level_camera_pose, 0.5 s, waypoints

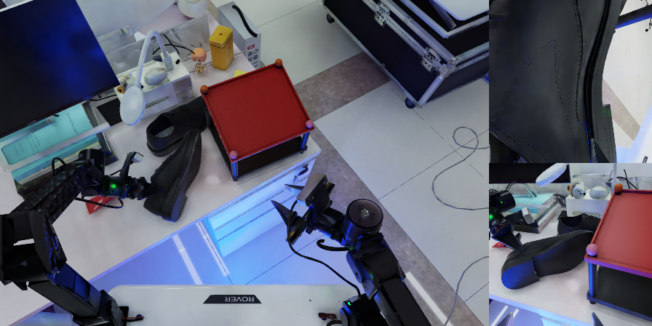R 79 669 259, -77 22 59, 62 10 78, 48. L -254 834 342, 81 57 16, 59 -74 -33, 41. Camera 908, -1 89 46, 100 1 0
R520667315423522559562510578048 L436708335581557516559426467041

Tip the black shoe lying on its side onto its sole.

R520667315423521560562510578046 L438706335581556516558425467026
